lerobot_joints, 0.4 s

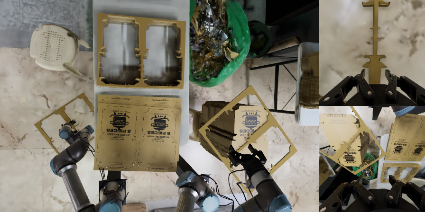R joints 46 -128 110 -94 -69 -41, 374 -318 1181, 50 1 -87, -1 100 1, 88. L joints 126 39 43 -183 -90 2, 345 692 16, 16 11 -98, -57 82 0, 70. Camera 604 196 2089, -5 -16 -99, 0 -99 16
{"right_j1.pos": 45.6, "right_j2.pos": -127.6, "right_j3.pos": 109.7, "right_j4.pos": -94.2, "right_j5.pos": -69.1, "right_j6.pos": -40.8, "right_grip.pos": 100, "left_j1.pos": 126.5, "left_j2.pos": 39.5, "left_j3.pos": 43.1, "left_j4.pos": -183.4, "left_j5.pos": -90.4, "left_j6.pos": 1.7, "left_grip.pos": 80}

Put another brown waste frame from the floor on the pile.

{"right_j1.pos": 45.6, "right_j2.pos": -127.6, "right_j3.pos": 109.7, "right_j4.pos": -94.2, "right_j5.pos": -69.1, "right_j6.pos": -40.8, "right_grip.pos": 100, "left_j1.pos": 126.5, "left_j2.pos": 39.7, "left_j3.pos": 42.8, "left_j4.pos": -183.3, "left_j5.pos": -90.4, "left_j6.pos": 1.7, "left_grip.pos": 35}
